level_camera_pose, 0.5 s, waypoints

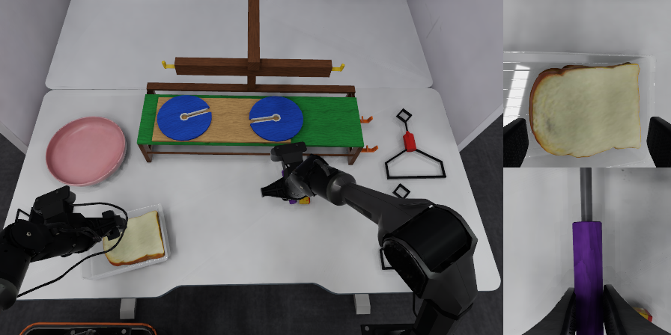R 111 812 348, -5 96 26, 98 0 20, 18. L -297 719 213, 20 90 38, 92 -31 25, 80. Camera 849, 2 89 45, 100 -2 0
R528703337495596526598500520018 L426680303520590538592469525080

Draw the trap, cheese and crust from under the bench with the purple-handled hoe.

R527703339496598519598500519000
